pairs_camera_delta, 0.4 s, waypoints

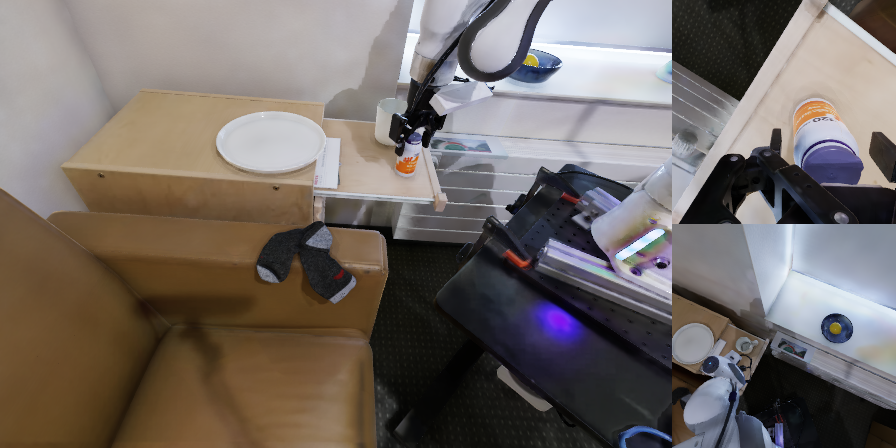R 180 -177 771, -5 69 72, -86 34 -38, 75. Camera 417, 5 -69 -72

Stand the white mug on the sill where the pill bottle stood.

position x=-1 y=-49 z=-39 rotation rx=-0.1 ry=+0.2 rz=-0.1 grip=-1
